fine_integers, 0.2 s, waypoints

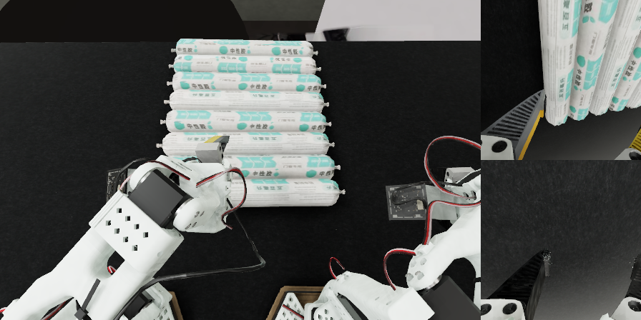R 135 -300 89, 18 -24 -95, 98 -1 19, 56. L 152 0 129, 31 -25 -92, 95 -1 33, 65. Camera 31 -8 455, 43 -3 -90, -1 -100 2
13451,-30042,8900,20368,19681,-551,5571,15164,-23,12898,19887,18799,826,6523

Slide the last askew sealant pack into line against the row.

done
